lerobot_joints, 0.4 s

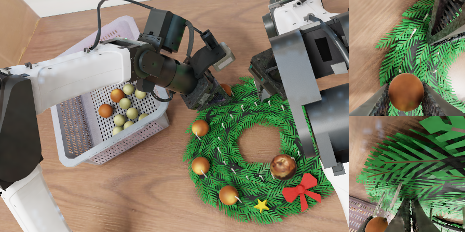R joints 19 134 99 -49 -32 64, 409 -23 31, -8 52 -85, -71 -63 -32, 0. L joints -17 115 75 -29 21 29, 400 63 60, 20 -43 -88, -79 -60 11, 33. Camera -2 -201 699, 43 44 -79, 21 -90 -39
{"right_j1.pos": 18.9, "right_j2.pos": 134.1, "right_j3.pos": 99.0, "right_j4.pos": -48.9, "right_j5.pos": -31.6, "right_j6.pos": 64.0, "right_grip.pos": 0, "left_j1.pos": -16.6, "left_j2.pos": 114.9, "left_j3.pos": 74.7, "left_j4.pos": -29.1, "left_j5.pos": 20.7, "left_j6.pos": 29.0, "left_grip.pos": 36}

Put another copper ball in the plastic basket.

{"right_j1.pos": 19.2, "right_j2.pos": 135.1, "right_j3.pos": 98.3, "right_j4.pos": -48.8, "right_j5.pos": -29.5, "right_j6.pos": 64.1, "right_grip.pos": 0, "left_j1.pos": -16.3, "left_j2.pos": 112.4, "left_j3.pos": 77.1, "left_j4.pos": -30.7, "left_j5.pos": 21.2, "left_j6.pos": 29.1, "left_grip.pos": 30}
